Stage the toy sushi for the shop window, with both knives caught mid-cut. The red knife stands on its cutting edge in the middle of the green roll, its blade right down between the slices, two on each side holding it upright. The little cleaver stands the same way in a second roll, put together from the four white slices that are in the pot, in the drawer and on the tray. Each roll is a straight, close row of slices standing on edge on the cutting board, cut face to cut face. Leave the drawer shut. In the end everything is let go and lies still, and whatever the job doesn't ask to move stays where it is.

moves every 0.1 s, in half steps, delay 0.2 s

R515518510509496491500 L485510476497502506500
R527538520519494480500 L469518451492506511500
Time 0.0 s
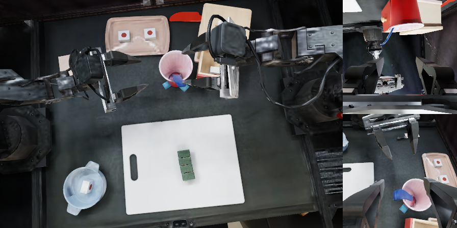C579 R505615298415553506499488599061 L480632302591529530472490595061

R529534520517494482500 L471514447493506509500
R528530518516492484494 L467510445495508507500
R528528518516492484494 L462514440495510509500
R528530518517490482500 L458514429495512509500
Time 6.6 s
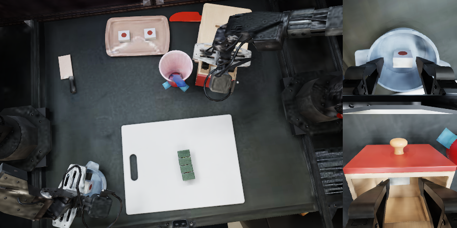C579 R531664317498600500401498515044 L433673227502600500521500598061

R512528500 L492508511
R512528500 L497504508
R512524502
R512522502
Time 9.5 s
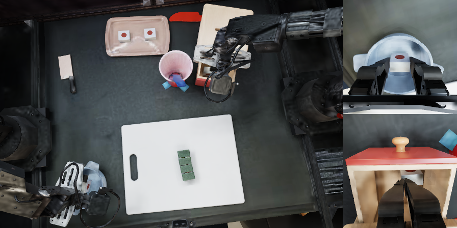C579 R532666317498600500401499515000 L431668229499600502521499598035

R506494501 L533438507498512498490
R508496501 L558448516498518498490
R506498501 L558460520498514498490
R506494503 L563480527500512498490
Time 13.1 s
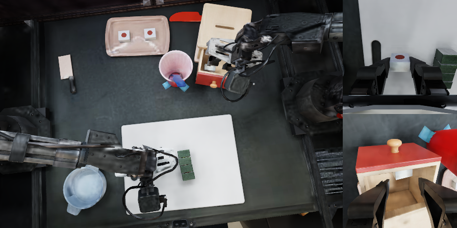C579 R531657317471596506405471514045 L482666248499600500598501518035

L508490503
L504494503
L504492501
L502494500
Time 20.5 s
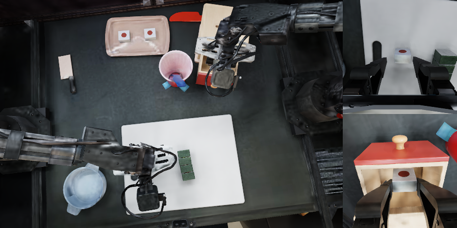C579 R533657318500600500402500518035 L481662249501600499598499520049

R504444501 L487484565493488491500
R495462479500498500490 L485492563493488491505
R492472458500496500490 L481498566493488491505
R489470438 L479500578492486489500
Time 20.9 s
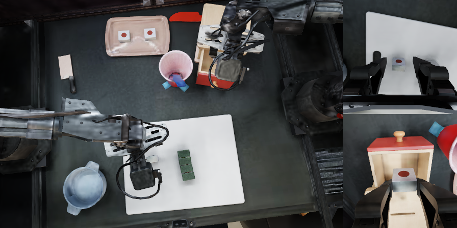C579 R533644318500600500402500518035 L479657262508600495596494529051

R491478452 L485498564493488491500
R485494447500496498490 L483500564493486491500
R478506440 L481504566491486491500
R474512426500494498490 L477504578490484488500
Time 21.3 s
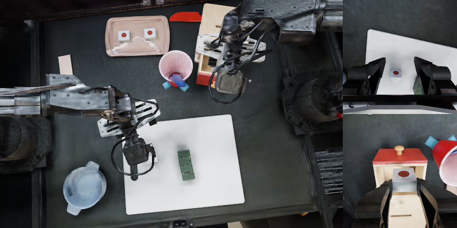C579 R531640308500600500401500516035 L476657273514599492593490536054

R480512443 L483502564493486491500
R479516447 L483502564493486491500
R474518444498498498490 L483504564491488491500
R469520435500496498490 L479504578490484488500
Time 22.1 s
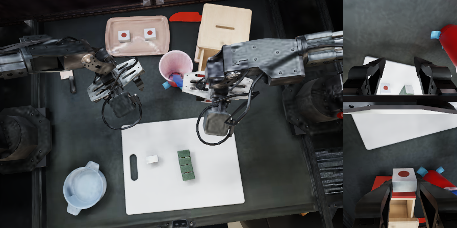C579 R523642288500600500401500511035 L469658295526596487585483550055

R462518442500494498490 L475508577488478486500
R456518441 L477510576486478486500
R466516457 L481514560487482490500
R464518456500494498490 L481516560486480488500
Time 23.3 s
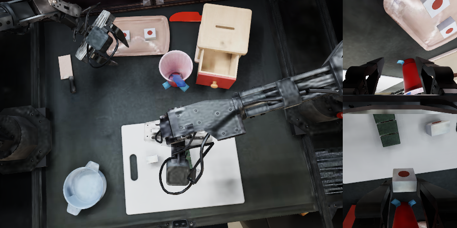C579 R500650263500600500400500500035 L458661330559580485552477583059

R460514480500492500490 L493508551483472477500
R464516485500492500490 L493508549483472477500
R468516485500492500490 L494510546485474480500
R470514486500492500490 L492512539485474480500
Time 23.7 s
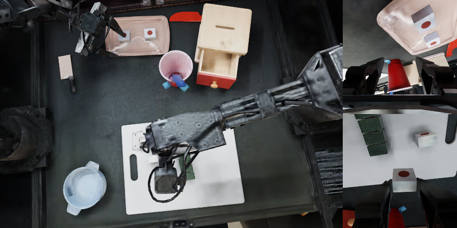C579 R494652259501600500400501497035 L457662338569572488537479591059

R471514488500492500490 L493514535483474479500
R475514490500492500490 L492514531481472479500
R475512490500492500490 L490516527481474479500
R477512493500492500490 L490516525483474479500
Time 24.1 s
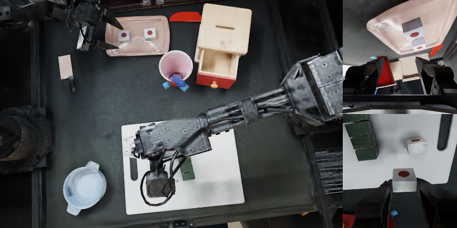C579 R489655257501600500400501492035 L456663344578562494521483596059

R481510493500492500490 L493514519484476482500
R486506496 L494512515488482486500
R488506496500494500490 L496510512488484486500
R486506496 L494512513488482484500
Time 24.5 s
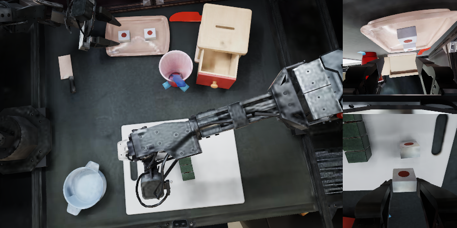C579 R485657256501600500401501488035 L455664349585553502504490599059

R490506499500496500490 L492512511490484488500
R488504496500494500490 L492512511488484488500
R486506496500494500490 L494512513486482484500
R490504499 L494510511490486486500
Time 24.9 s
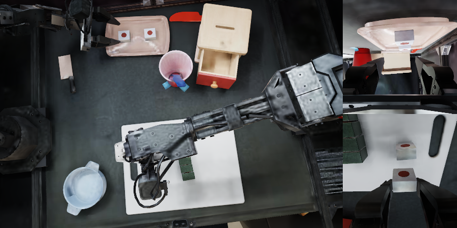C579 R483658256501600500401501485035 L454665351588547507495496600059

R494502499 L495508505493492493500
L496506501496496497500
L496508499
L498506498
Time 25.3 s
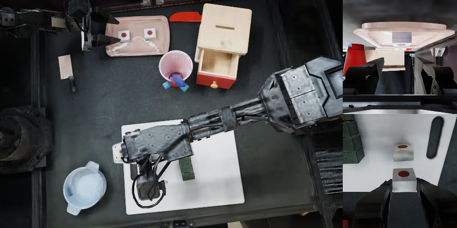C579 R482659255501600500401501484035 L454666352589544510489499599059

L498508500
L498506500
hold
hold
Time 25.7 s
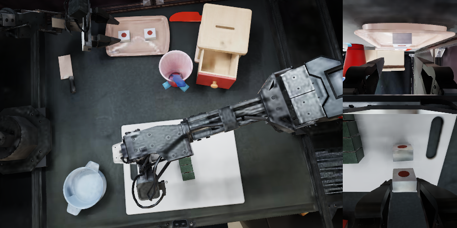C579 R482659255501600500401501484035 L454667352589543510488501599059

hold
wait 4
R498516498500498500490 L506512501500502498500
R497532495 L514520504503502496500
R499530496500498498490 L514516504
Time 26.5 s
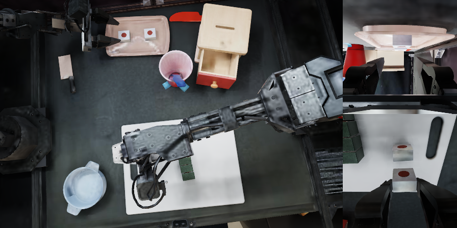C579 R482659255501600500401501483035 L454668352590543510488501599059

R503534496 L516514504
R504534499 L516514504
R504530501 L516512502
R506528501 L514508504
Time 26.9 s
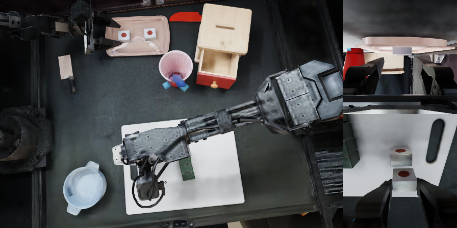C579 R481664254500600499402500483035 L454672352590542511488501599059

R508528501 L514504504
R508528501 L514502504
R510528501 L514502504
R510522497 L514502504
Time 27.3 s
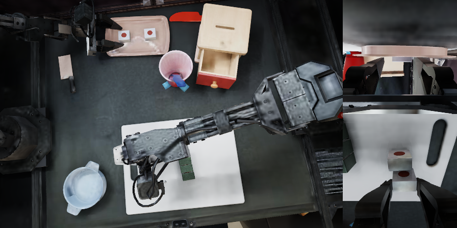C579 R481667254500600499402500483035 L455675352590542511487501599059

R512520490 L512502504
R510514489 L512496502
R511512492 L512494504
R508510499 L512494502
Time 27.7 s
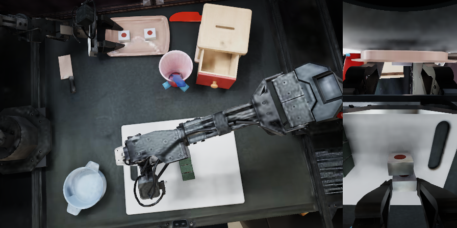C579 R481669253500600499402500482035 L455676352590542511488501599059

R508510501 L512492502504504499460
R506508501 L510492503504502499460
R508508501 L508494501504502501460
R506506501 L504496501502502500466
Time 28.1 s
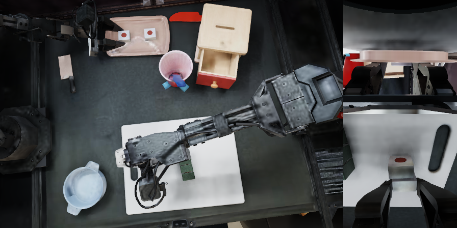C579 R481669253500600499402500482035 L456676352590542511488500599035

R504504501 L504498501502502500466
L502498502500500500466
hold
hold
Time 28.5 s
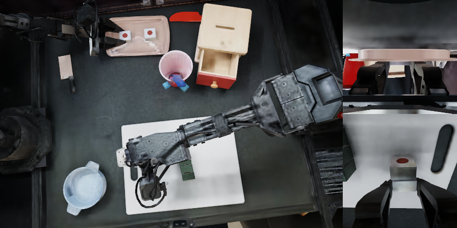C579 R482670253501600500402501482035 L456675352590542510489500599035

R502504498
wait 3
R500500500500500500516
R500500502500500500516
R500500500500500500514
hold
hold
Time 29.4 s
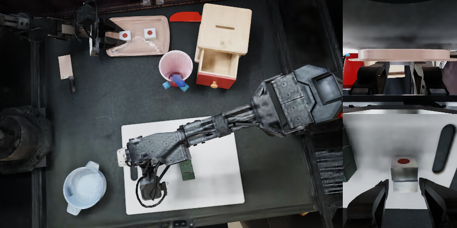C579 R482670253502600500402502482049 L456675352590542510489500599035

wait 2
R498480502 L500474500
R498462500 L498450500
R496444501 L500422488490498499490
R494434499 L499414476478496499490
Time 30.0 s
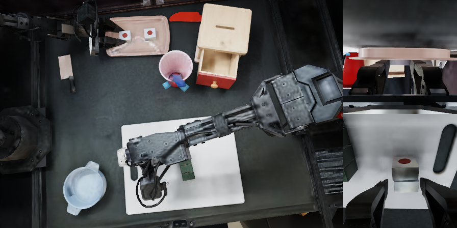C579 R483670253503600500402503482049 L457674353590542510489501599035

R493426495497500506500 L501438450465496501490
R493424493497500506500 L504466430461498505490
R497438481497500508500 L505486420456500508490
R501454468499500508500 L508496418456502510490
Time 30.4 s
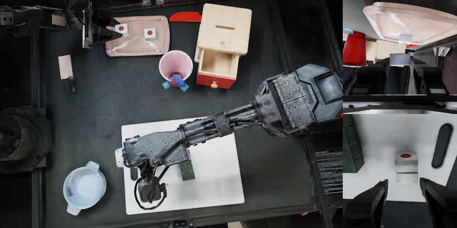C579 R483663253505600500402505482049 L457661347590543505485519597035

R504472460499498506506 L507498422456502510490
R504480458499498506506 L507500424458500510490
R501484462499498506506 L505504422458500514490
R501488468499500506500 L507504422457502516490
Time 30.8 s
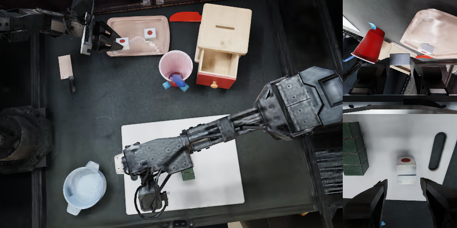C579 R484660248504600500402504483053 L458660336588548495482542589035

R502488470 L507506422457502516490
R502492470 L509506424459502518490
R502492474 L508506426461500521490
R501492476 L506506426460500523490
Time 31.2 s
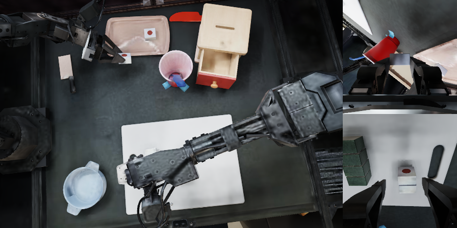C579 R486660243503600500402503483056 L460660324583553482477563574035

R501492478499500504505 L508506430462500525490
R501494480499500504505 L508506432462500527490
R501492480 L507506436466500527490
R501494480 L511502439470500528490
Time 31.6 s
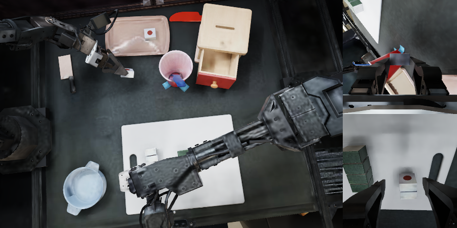C579 R487660239502600500402502483060 L462661311574559467463576553035

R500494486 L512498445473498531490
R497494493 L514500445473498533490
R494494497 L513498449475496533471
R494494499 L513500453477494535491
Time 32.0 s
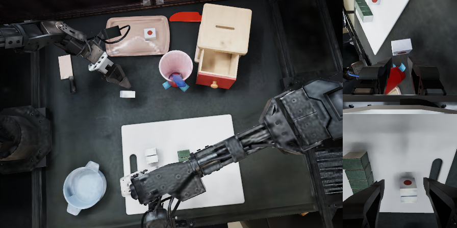C579 R488660236502600500402502483060 L464662300563564456446577535010

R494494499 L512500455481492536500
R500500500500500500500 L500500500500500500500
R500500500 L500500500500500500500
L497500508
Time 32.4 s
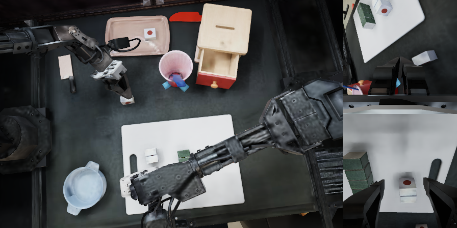C579 R487660236502600500402502483060 L466662292553568450434570526000

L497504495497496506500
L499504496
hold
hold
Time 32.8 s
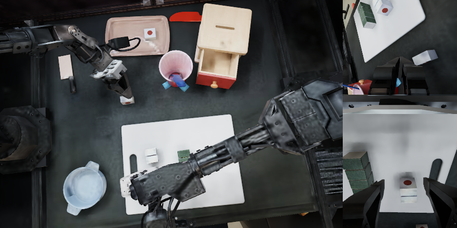C579 R488660236502600500402502483060 L466662294554568451432570523000

hold
L494494499505492511514
L490488501509482521510
L488484500514478528517
L486486500516478531510
L486488502516480531515
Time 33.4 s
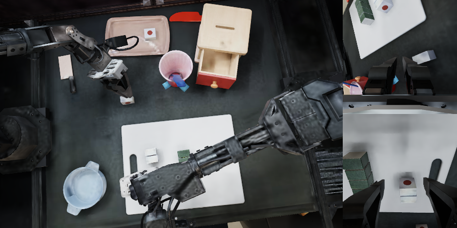C579 R487660236502600500402502483060 L465660294551574457425563519012

L484490502516480531510
L485494506516478529515
L489496508518478529510
L492502511518478529515
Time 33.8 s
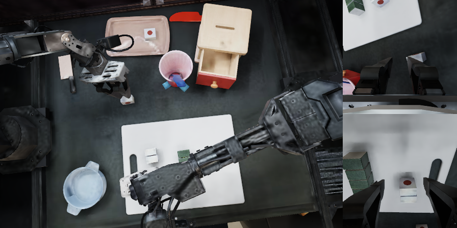C579 R488660236502600500402502483060 L462658293540586469412546512030

L496508512518480529510
L499512510518480529515
L501514510518480531511
L501518510518480531511
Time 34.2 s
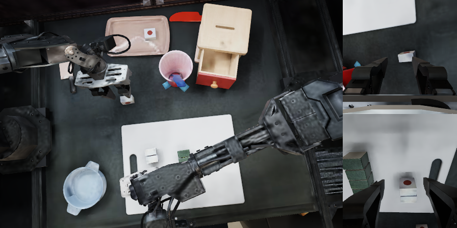C579 R488660236502600500402502483060 L460659293525595484403526499050

L499520508518480533506
L499518508518478533500
L501518508516478533500
L501514510511488522500
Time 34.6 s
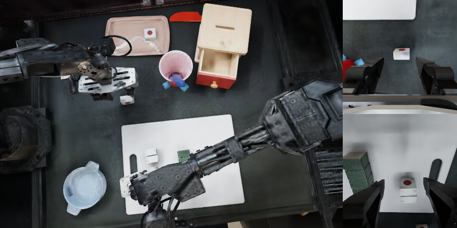C579 R488660236502600500402502483060 L460661293508600495401508486061

L501510508507496511500
L503504510
L501506506
L501506506
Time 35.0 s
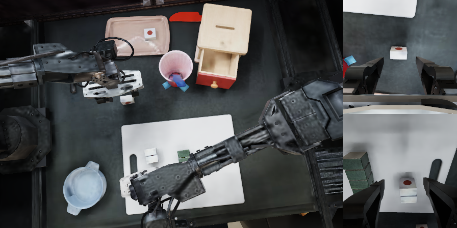C579 R488660236502600500402502483060 L460662293500600500402500481061

L503506507
L503504505
hold
hold
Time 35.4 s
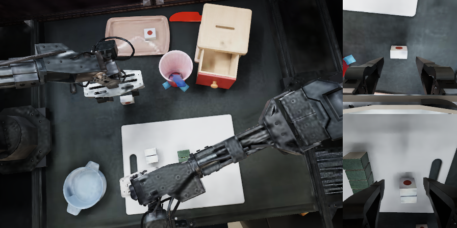C579 R488660236502600500402502483060 L460662294499600500402499481061

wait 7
L502514500
L504532503498500498500
L502530502
L496532499
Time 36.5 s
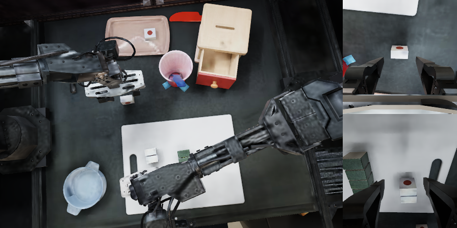C579 R488660236502600500402502483060 L461664295499600501402500481061

L490532499
L488532500
L488524498
L488522500
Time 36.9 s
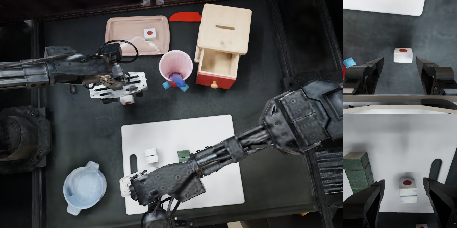C579 R488660236502600500402502483060 L462668295501600501402501481061

L488522498
L488524498
L488520498
L488518498
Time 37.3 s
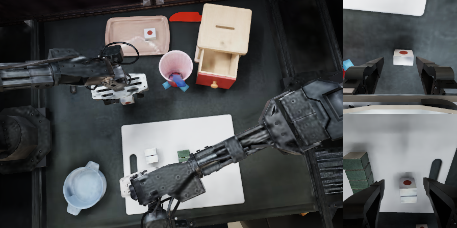C579 R488660236502600500402502483060 L462671295501600501402501481061

L486518498
L488514498
L486512498
L488508498497500504460
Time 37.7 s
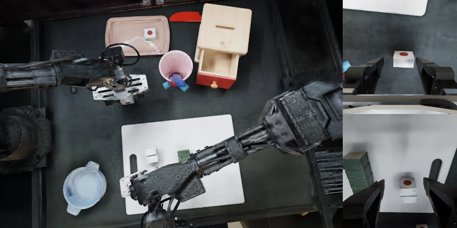C579 R488660236502600500402502483060 L462673295501600501402501481061

L488508498497500504460
L490506499500500502460
L492504501500500502462
L490504501500500502462
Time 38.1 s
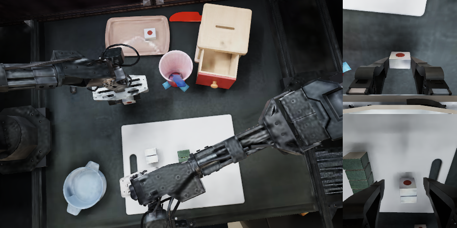C579 R488660236502600500402502483060 L462673295501600500402501481039

L494502499500500502462
L494502499
L494502499
L494502499
L496502499
L496502501
L496502499
L496502501
L496502499
L496502501
L496502499
L496502499
L496502499
L496502499
R506500487 L496480501
R512498473 L494460499
R518500462 L500430502
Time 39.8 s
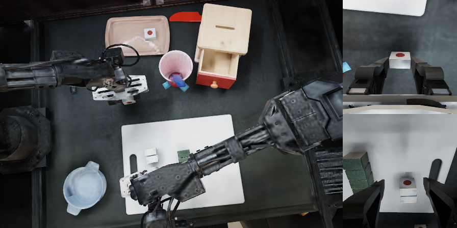C579 R488660236502600500402502483060 L461673294500600500402500481039

R518498456 L514406504503500492490
R512502471 L525422506504500488490
R512502475 L533424497504500488490
R511504477500500502500 L538420489504500488490
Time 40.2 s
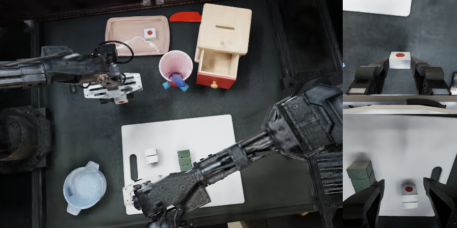C579 R490659231502600500402502482060 L457666294495600498402495481039

R514502474 L549434467504502488490
R516504470 L558458446504502488490
R518502472 L564478436503504490490
R515502478 L561488438501504490490
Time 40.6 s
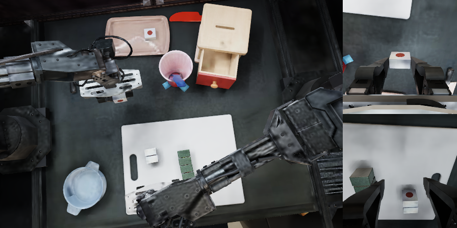C579 R491660226501600499402500482060 L460658290495600499402495479039

R513500480 L556494445501504490490
R513500482 L556496447501504490490
R513504480 L553492451501502490490
R511504481 L551494451501502490490
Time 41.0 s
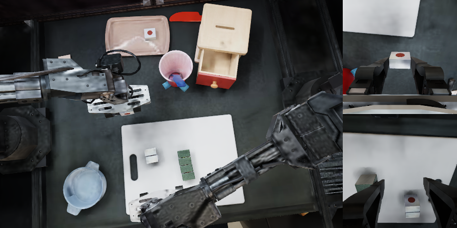C579 R493660223501600499402501482060 L465659280496600499402496480039

R508504487 L549492454501502490490
R505502491 L549490456499504490490
R502504498 L548488460499504490490
L546488460499502492490
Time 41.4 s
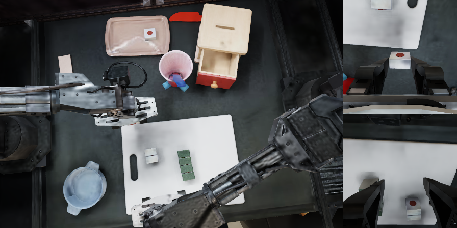C579 R494659221501600499402500482060 L469660274496600499402496480039

L544488462501502492490
R503502496 L542486462501502492490
L540486463499502490490
L539484465499502490490
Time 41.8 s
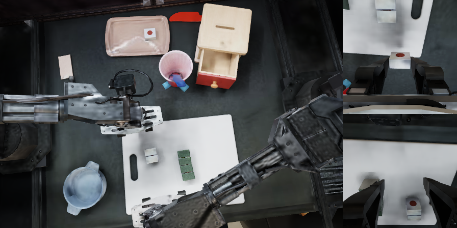C579 R494660221501600499402501482060 L472661269496600499402496481039

L537486467499502492490
L539484469499502492490
L532484474499502492490
L532482476499502490490
